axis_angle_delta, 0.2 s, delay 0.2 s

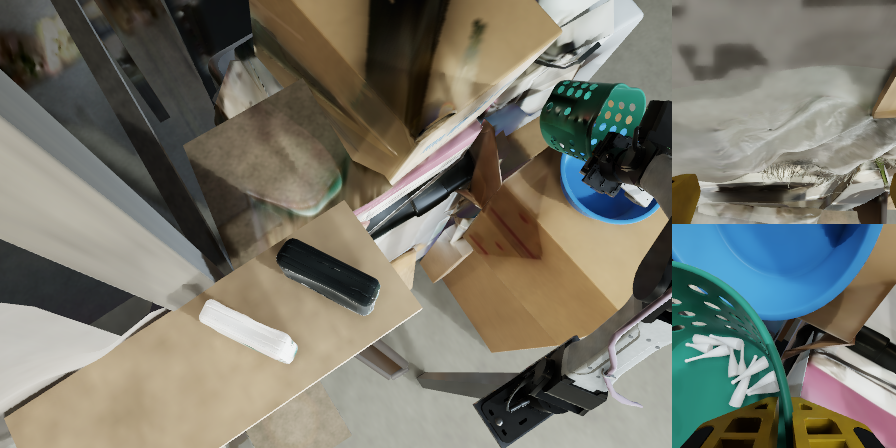R 267 -635 -129, 33 -20 -92, -40 86 -33, 4. L 192 362 191, 84 2 -54, 3 -100 0, 94. Camera 204 -45 859, 21 -13 -97, -53 -85 0

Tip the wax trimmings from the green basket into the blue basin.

right position: -1.1 -0.1 -3.2; rotation: 0.47 -0.88 0.06 19.9; gripper: 0.0
left rotation: 0.71 -0.60 -0.37 0.1
